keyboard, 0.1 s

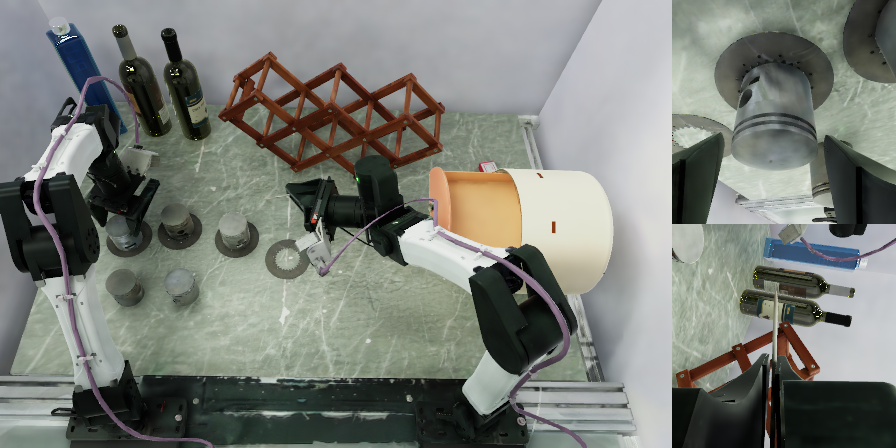R -51 739 515, -94 27 21, -26 -96 7, 2. L -413 884 528, 0 100 -3, 95 -1 -30, 71. Camera 944, 4 85 52, 100 -4 0

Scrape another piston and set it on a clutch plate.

R> x2 L> r3
